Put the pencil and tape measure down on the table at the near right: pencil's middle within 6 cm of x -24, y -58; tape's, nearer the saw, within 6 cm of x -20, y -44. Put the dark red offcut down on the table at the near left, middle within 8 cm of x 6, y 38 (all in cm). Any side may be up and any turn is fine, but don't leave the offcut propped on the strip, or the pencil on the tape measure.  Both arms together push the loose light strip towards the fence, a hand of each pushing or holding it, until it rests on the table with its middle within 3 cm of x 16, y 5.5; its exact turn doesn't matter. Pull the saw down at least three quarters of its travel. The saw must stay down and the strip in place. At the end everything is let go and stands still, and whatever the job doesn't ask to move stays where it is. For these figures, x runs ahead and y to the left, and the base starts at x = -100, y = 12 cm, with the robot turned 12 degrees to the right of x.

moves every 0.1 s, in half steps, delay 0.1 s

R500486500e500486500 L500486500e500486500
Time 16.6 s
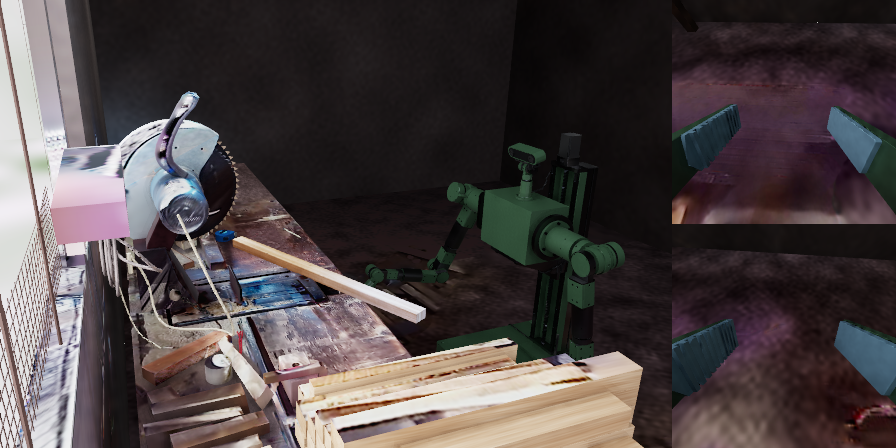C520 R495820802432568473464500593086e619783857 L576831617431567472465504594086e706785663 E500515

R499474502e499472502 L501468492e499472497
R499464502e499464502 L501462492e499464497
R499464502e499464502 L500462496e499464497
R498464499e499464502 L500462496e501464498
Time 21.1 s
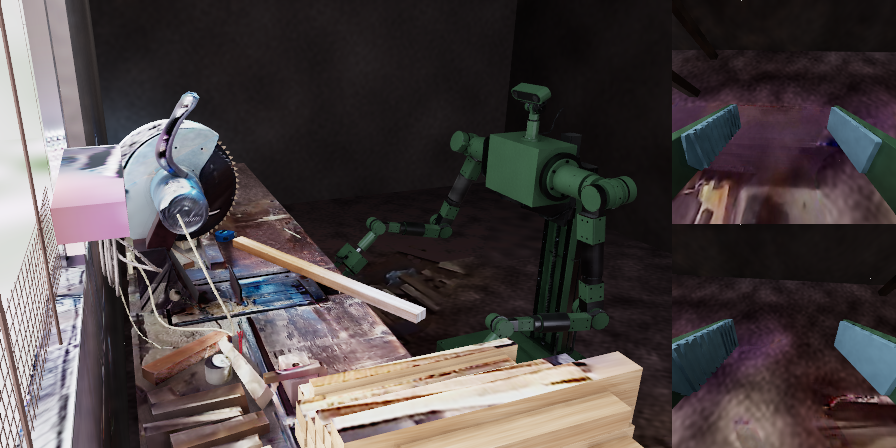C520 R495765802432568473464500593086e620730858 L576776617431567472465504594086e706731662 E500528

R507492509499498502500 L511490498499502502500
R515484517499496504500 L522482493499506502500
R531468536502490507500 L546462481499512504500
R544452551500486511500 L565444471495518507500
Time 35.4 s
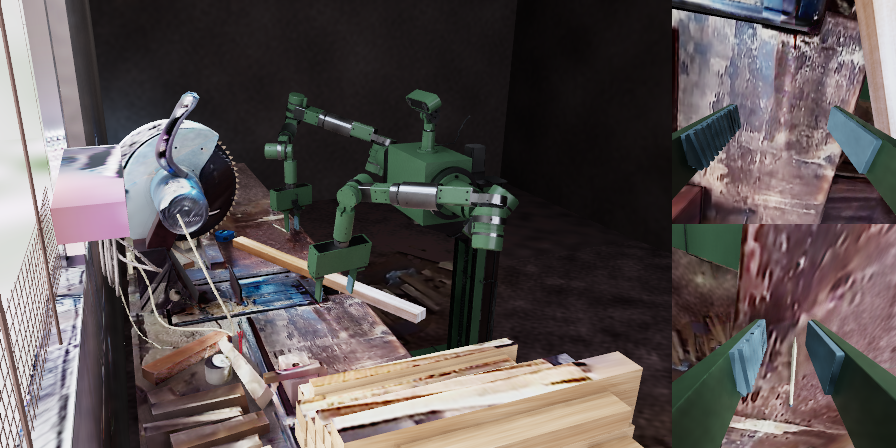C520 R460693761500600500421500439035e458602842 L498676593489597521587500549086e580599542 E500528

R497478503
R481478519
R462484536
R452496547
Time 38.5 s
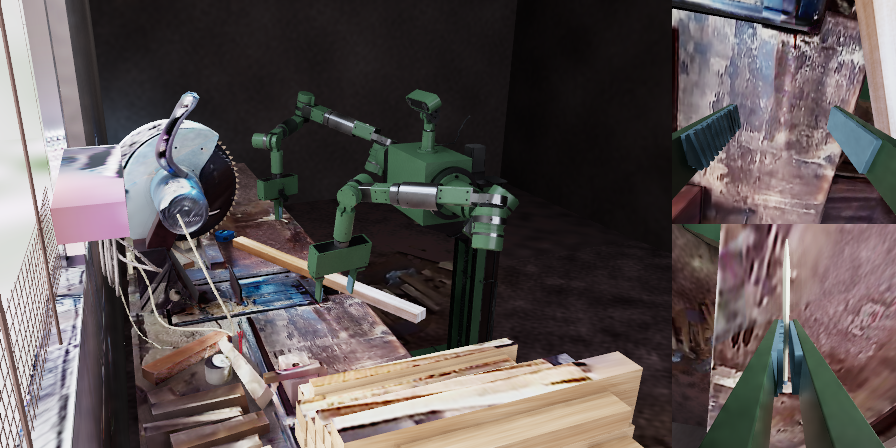C520 R445689783500600500425500434005e469604862 L498676593489597521587500549086e580599542 E500528

R469504614500490500496
R469504614500492500496
R469504608500492500496
R475516582500494500496
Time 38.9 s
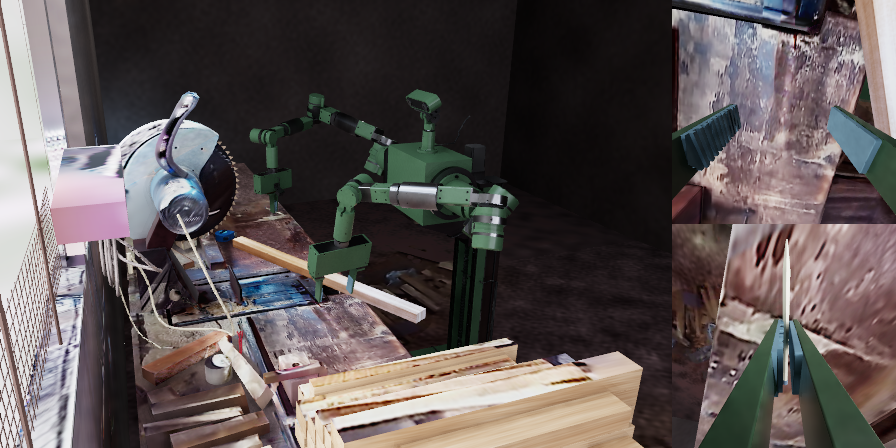C520 R438690806500600500431500428005e480609875 L498676593489597521587500549086e580599542 E500528

R483526560500496500496
R493528532
R499528510
R501516503501500498532
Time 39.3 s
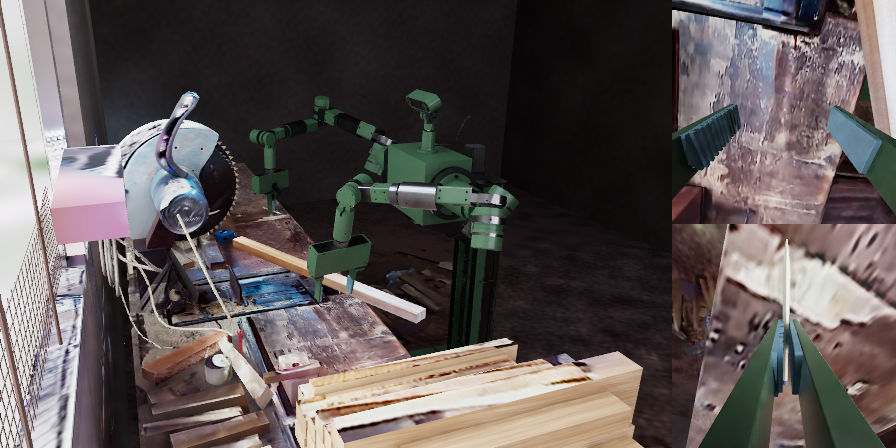C520 R436695815500600500431500427005e485611881 L498676594489597521587500549086e580599542 E500528

R501504503501500498532
R500500500500500500520
hold
hold
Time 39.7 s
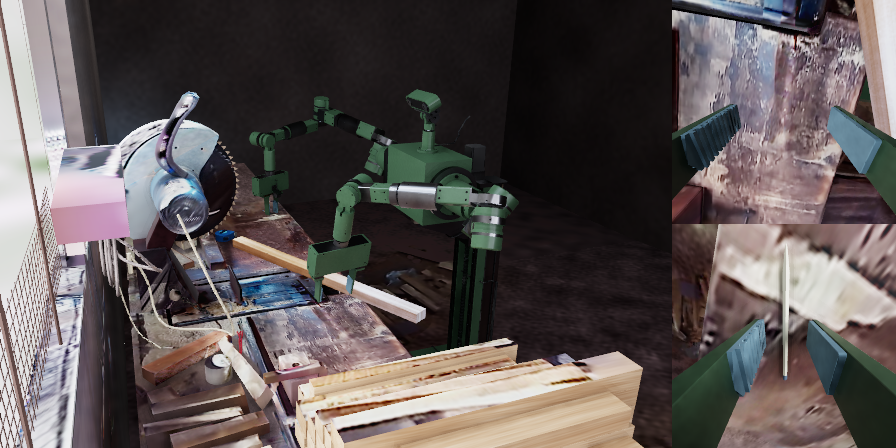C520 R436696815500600500431500427037e485612881 L498676594489597521587500549086e580599542 E500528

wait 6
R500488500 L505500510500498500500
R500474500 L509502522500496500500
R501448498 L518506546498490499500
R499428496 L525508568496486499500
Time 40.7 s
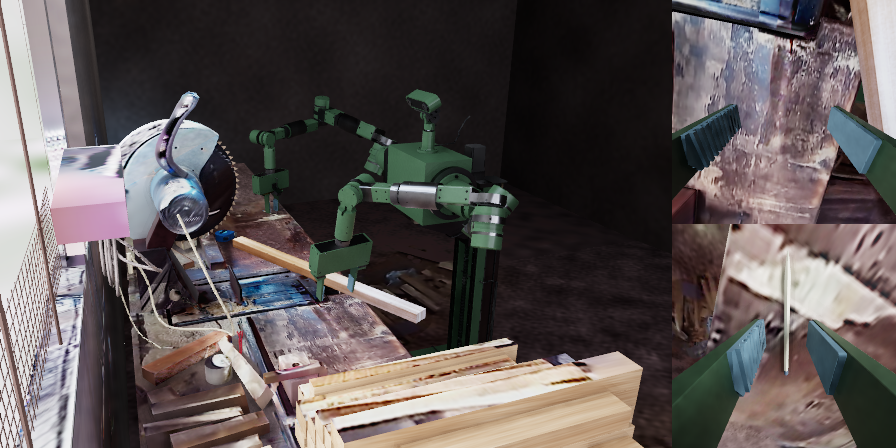C520 R436691815501600501431501427037e484610880 L500677599488597521585499553086e578597543 E500528

R497438472498500499500 L532508591494486498500
R496456450 L535510605495482496500
R495478416497500497509 L539512609495482496500
R494494390496500494509 L540514609493482495500
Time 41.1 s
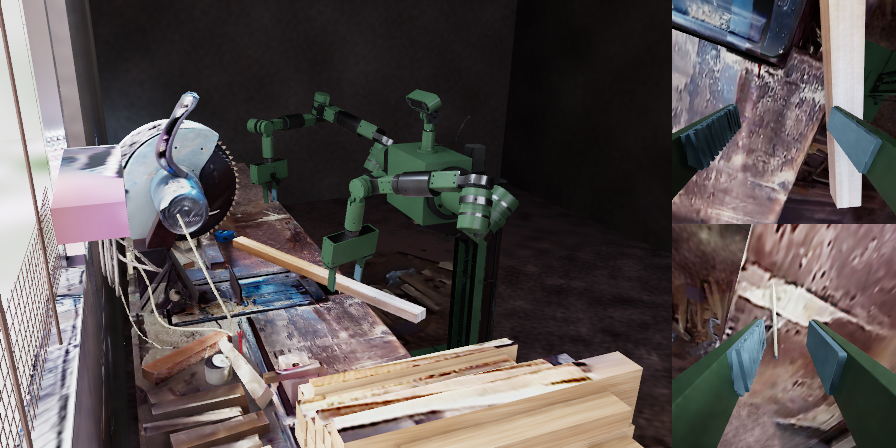C520 R435681805502600499431500428042e480605874 L507679620489598516576498565086e571588551 E500528

R494500377494498494510 L534510597492484497500
R494502375495498496507 L529508582494488498500
R495502373495500496509 L520506553496492499500
R495502373496498494507 L512504532
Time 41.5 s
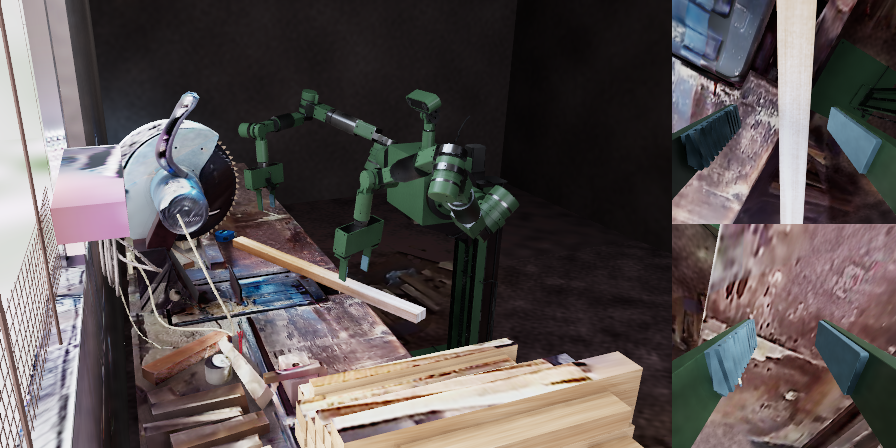C520 R434681779505600495431500428057e467602857 L513681637489599511569500572086e561578562 E500528

R495502373496498494509 L506502515
R497502374496500494507 L501500504
R497502374496500494510
R496502372496498494508
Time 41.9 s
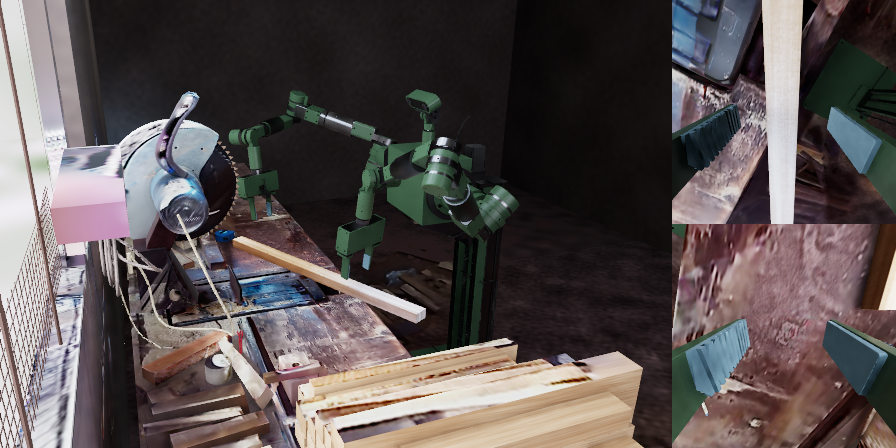C520 R432681753509599491430500428071e457601836 L514681639489599511569500572086e559576565 E500528

R496502372494498494509
R497502374494500494506
R498502389495500496507
R500502403497498497505
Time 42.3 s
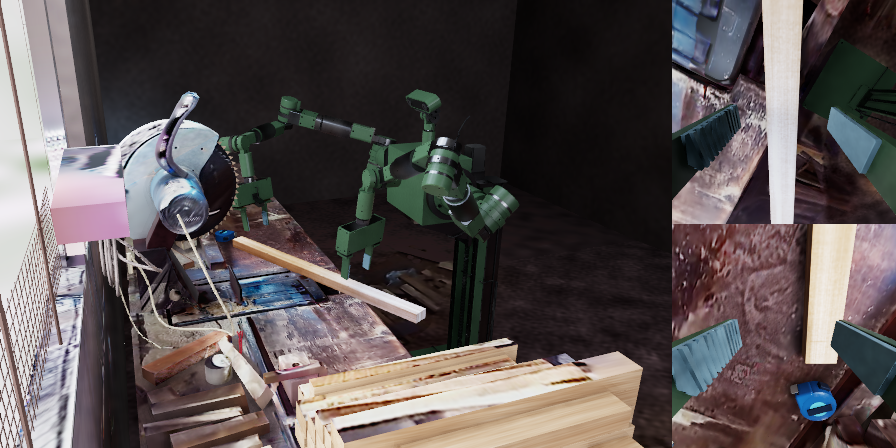C520 R431681728513598487431500428083e452603815 L514681639489599511569500572086e559576565 E500528

R499502434 Le496510494
R501502460 Le496510494
R500502483
R501500496
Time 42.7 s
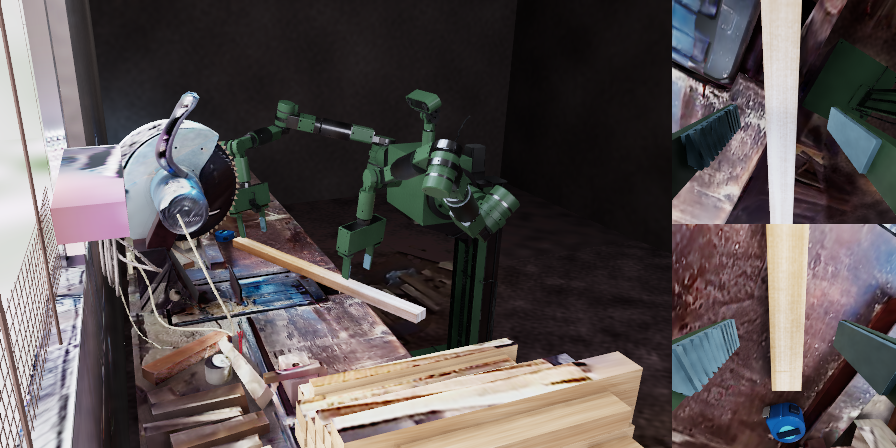C520 R431681717514598486431500428084e450605805 L514681639489599511569500572086e559577564 E500528

hold
hold
R501516498 L498516499
R501532498 L496532499
R501550498498500499489 L496550499499498497487
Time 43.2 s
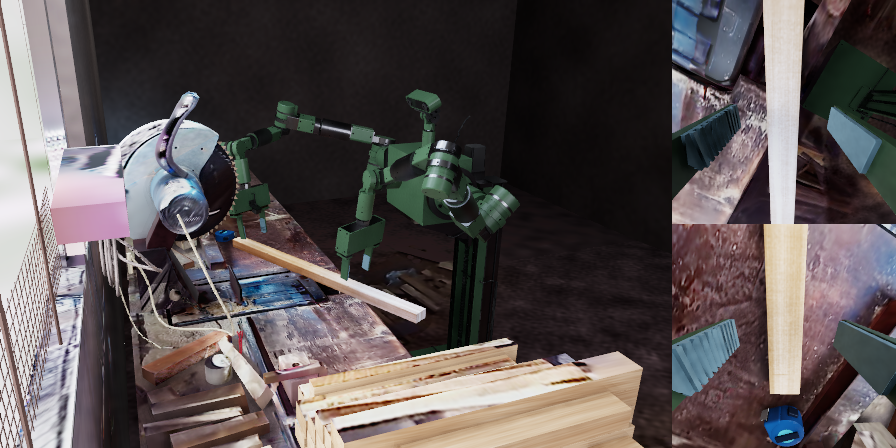C520 R431684717514598486431500427084e450607804 L513684639488599511569500573086e557579564 E500528

R503562499498500499489 L498562499499498497487
R502554501501500498488 L500554500501500498488
R501540503501500498491 L502540501500502500492
R500520500 L500520500
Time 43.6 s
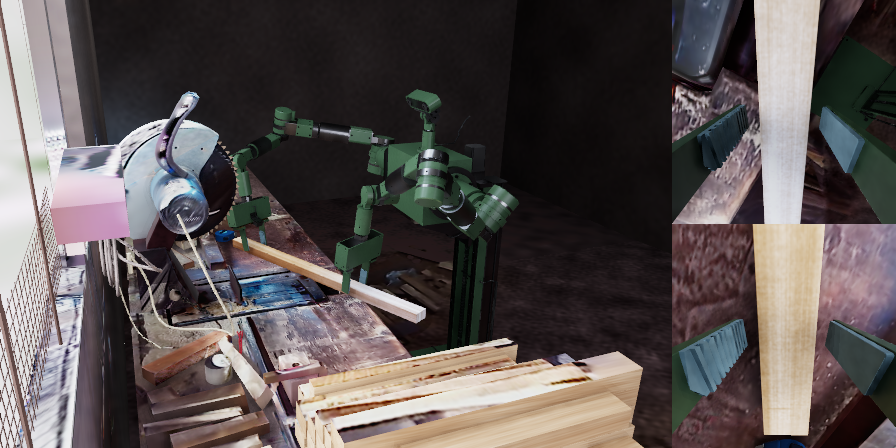C520 R431695717515598486431500428068e448611804 L513694639489599510568500573068e552583565 E500528

R500506500 L500506500
hold
hold
R500500500500500500460 L500500500500500500460
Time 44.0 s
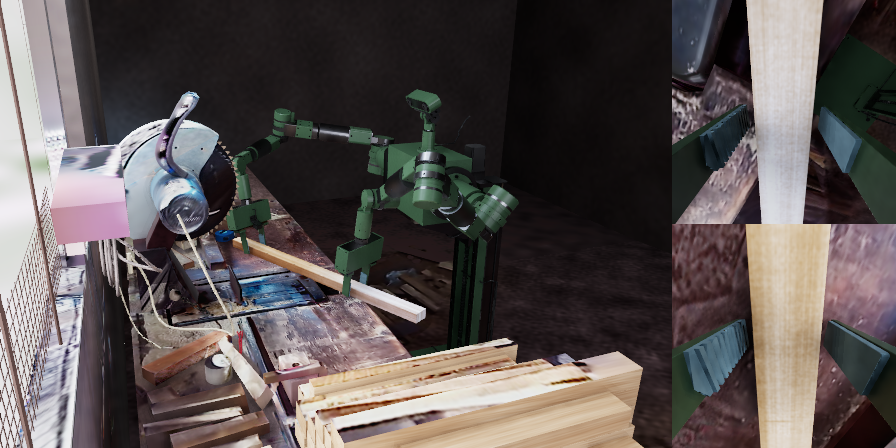C520 R431695717515598486431500427067e448612804 L513695639489599510569500573068e551584565 E500528

R500500500500500500460 L500500500500500500460
R500500500500500500460 L500500500500500500460
R500500500500500500460 L500500500500500500460
R500500500500500500460 L500500500500500500460
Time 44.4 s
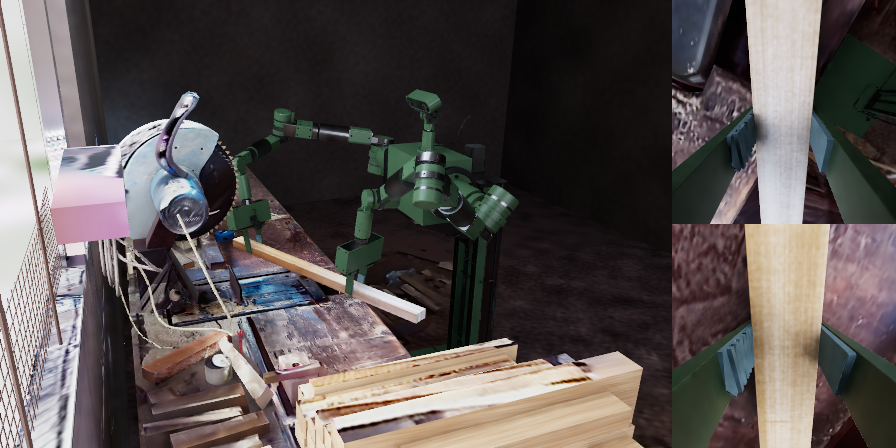C520 R431695717515598486431500427043e448612804 L513695639489599510569500573043e551584565 E500528

R500500500500500500460 L500500500500500500460
R497496503500504500490 L488498492500502500490
R494494504500508500490 L476494485500506500490
R490496503500512500490 L461496473500510500490
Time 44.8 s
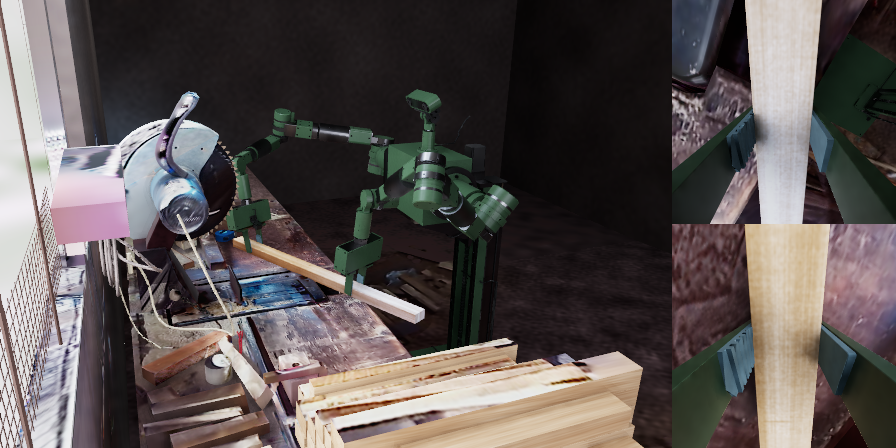C520 R431695717515598485430500429043e448612804 L511695637489599510570500571043e552585564 E500528

R487498502500514500490 L449500465500514500490
R487500502500514500490 L444500461501514498490
R489500502500514500490 L443500463501514498490
R490500503500514500490 L444500466500514500490
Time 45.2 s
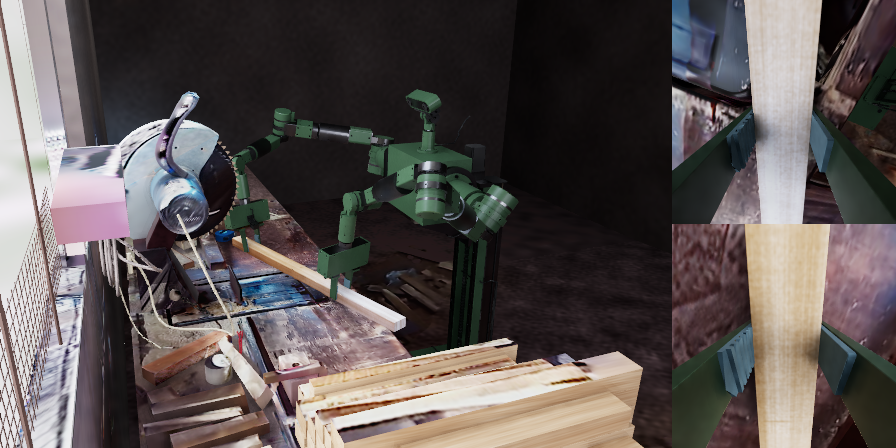C520 R428695717513598484422500437043e448612805 L499695629491599511578500563043e551589561 E500528

R490500505500514500490 L444500468502514501490
R490500505500516500490 L443500469502514501490
R492498506500516500490 L440500471500514500490
R492498504500514500490 L440502471500514500490
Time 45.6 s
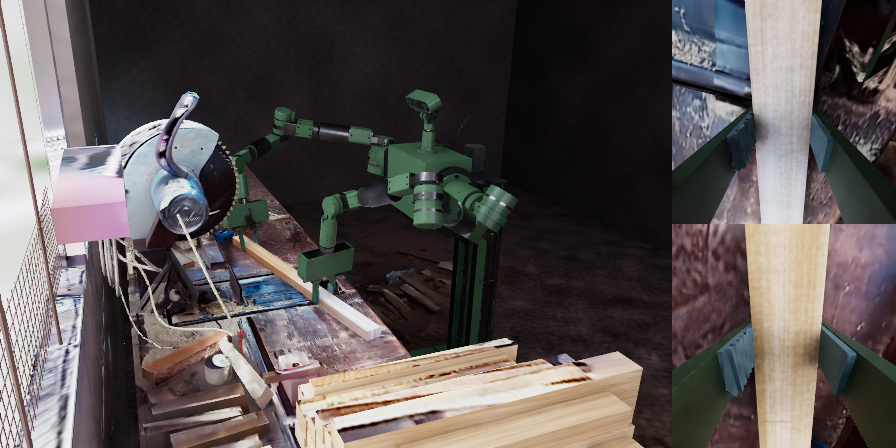C520 R427695718511598482416500446043e448611807 L487695622492599512585500553043e549594560 E500528

R490500503500514500490 L440502471500514500490
R490500499500514500490 L440500471501512498490
R489500496499514502490 L440500471501512498490
R488500487499512502490 L442502465500512500490
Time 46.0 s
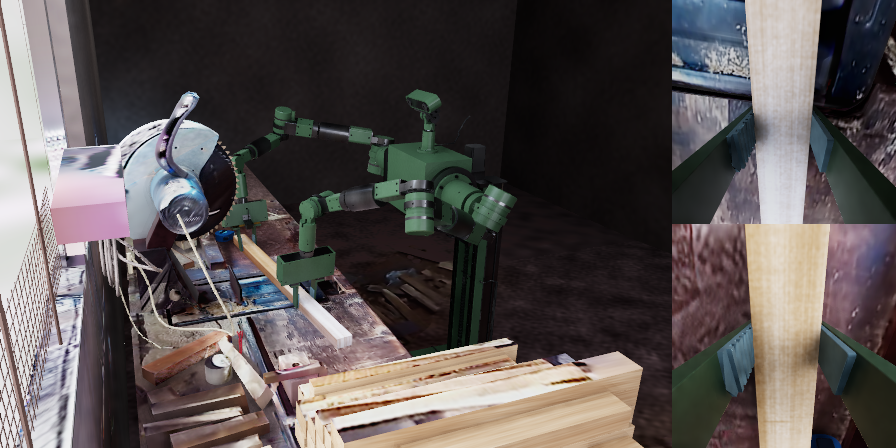C520 R425695718509598481410500456043e448611807 L474695616494599513590500544043e544599562 E500528

R486498480500510500490 L444502461500510500490
R483500471500510500490 L448502454500508500490
R482500462500508500490 L450500449500508500490
R480500455500506500490 L455500446
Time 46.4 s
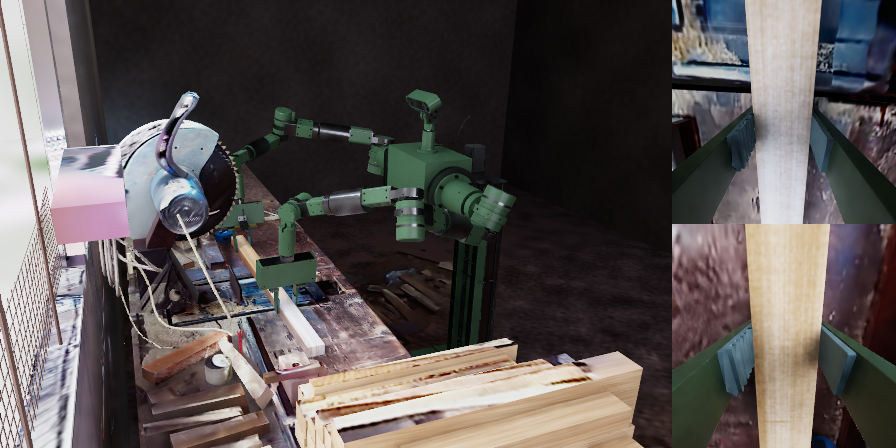C520 R421695712508598480407500463043e449612801 L462695607494599514593500537043e540603564 E500528

R481500451500506500490 L462502444499504497490
R486502455 L471502450
R489502460 L478502459
R492504470502502501490 L485504469500500500490
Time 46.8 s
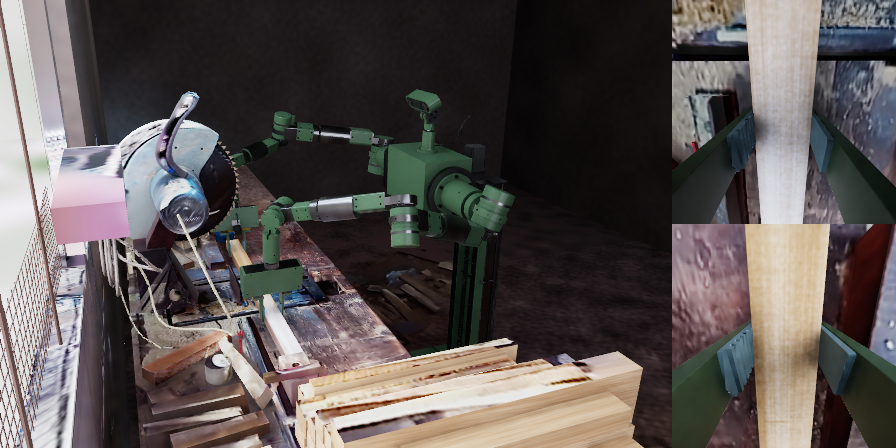C520 R417695703507598480406500466043e449613792 L455695597495599514594500534043e537607565 E500528

R495504479 L490506475
R500502489500500500514 L498504489500500500514
R503500497500500500512 L503500499500500500512
R502500501500500500509 L503500499500500500509
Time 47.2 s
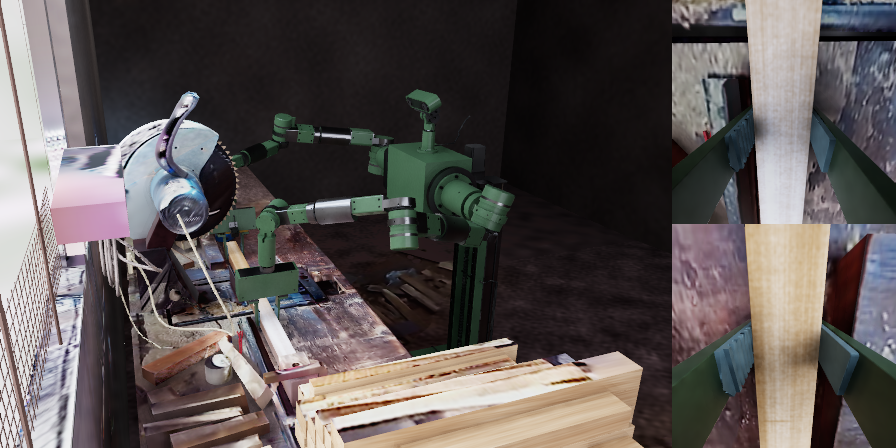C520 R416696701506598481406500466057e450614788 L454696594495599514594500534056e537608565 E500528

hold
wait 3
R500486500 L502486501
R500472500 L502472501
R499446502500504500500 L498448499
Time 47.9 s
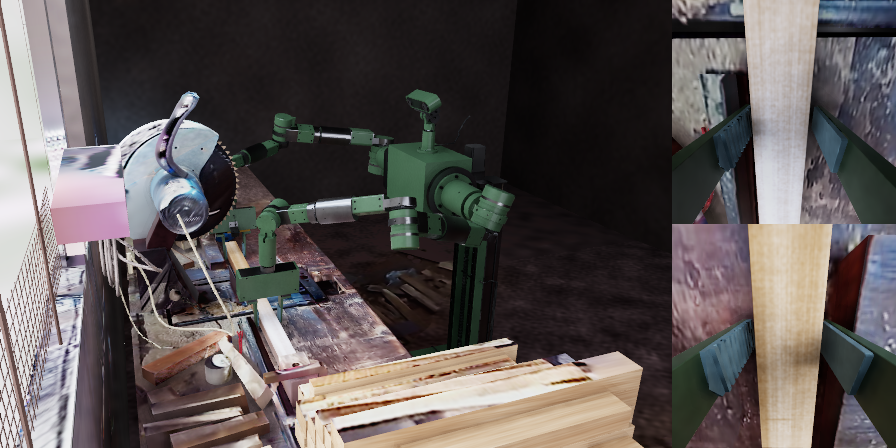C520 R417693701507598481406500466056e450612788 L455693593495599513594500534055e538607564 E500528

R499426504 L498430499502496501500
R492440518500520500500 L491442497502482507500
R486462533500536500500 L487460494502468511500
R478482550499550502507 L483472488503454516505
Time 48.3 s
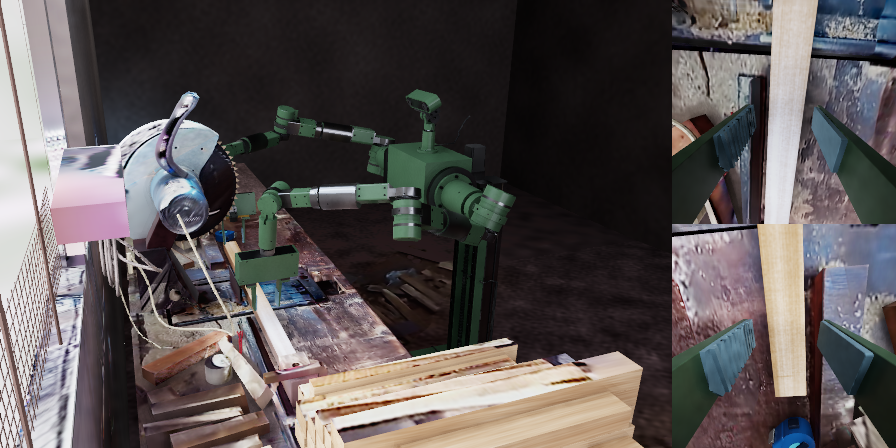C520 R416682704504598480402501481055e451606792 L453682593489598514589503546055e541601564 E500528

R474496561497562501507 L479478482502442518505
R472498569497566501507 L477484481504440520506
R472498567500568500505 L477486481503438522500
R471498566500568500507 L477488481503438522505
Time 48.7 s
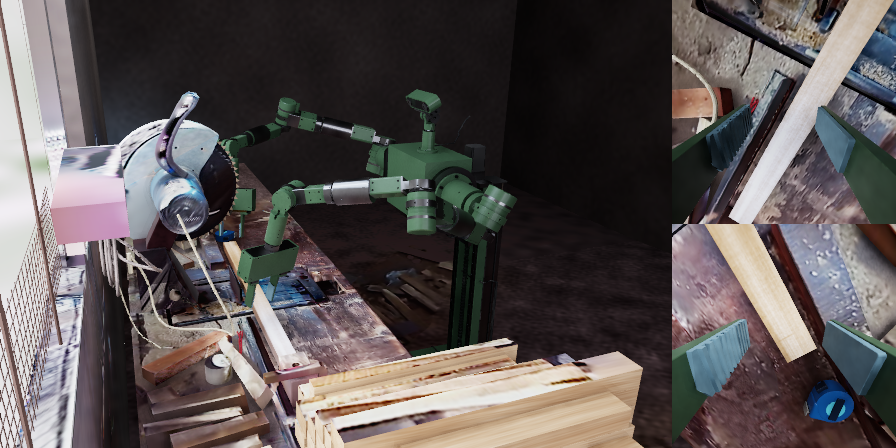C520 R411681717494598480405500530066e452600805 L448679589470595507557512581063e547595561 E500528

R473498567499566502505 L477488481503440522500
R472498567499566502506 L477490481504438520506
R472498567500568500505 L477490481502438520505
R472498567500568500507 L475490481501440522505
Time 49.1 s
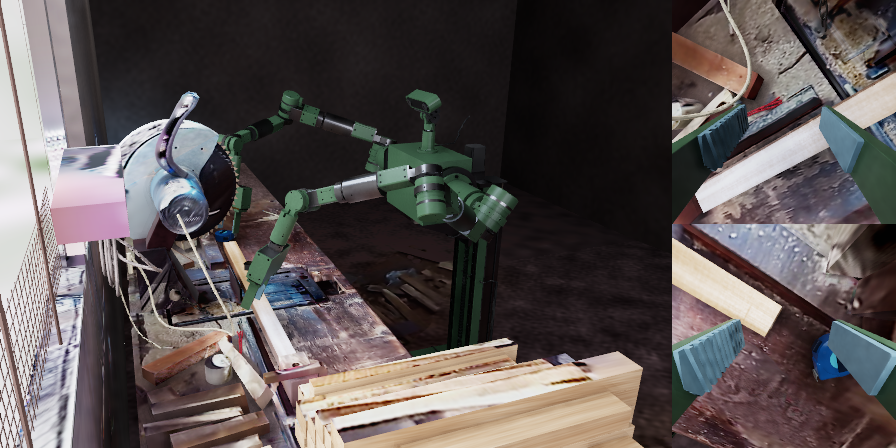C520 R405681731485598486432500573076e454595813 L444677585456590491510515598071e549588564 E500528

R474498567499566502505 L475492481501440522500e481474536
R477498560499560502505 L472492477502440520506e470484543
R480498552500552500500 L469496474502440520500
R486498535500536500500 L461500467502438520505
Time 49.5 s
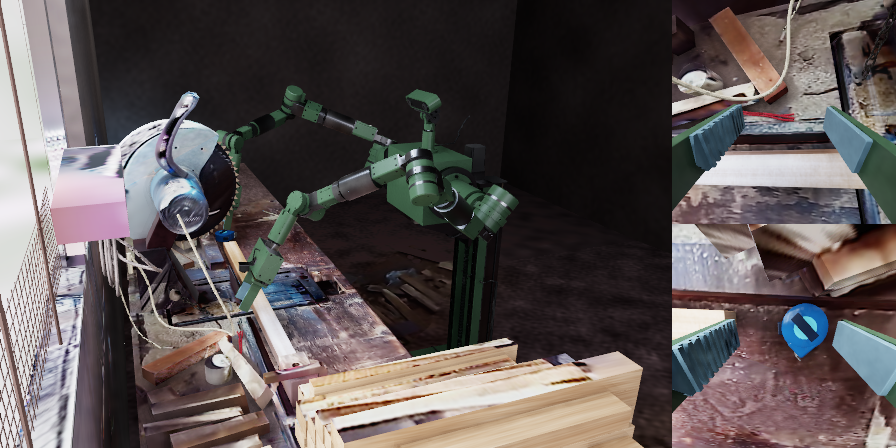C520 R400681743480598493471501596084e456592817 L438676580452583471462510592079e543584573 E500528

R492500523500522500500 L454502463502438520500
R496500511500510500500 L444510455502446518500
L434518447501454515500
L431526442501472509500
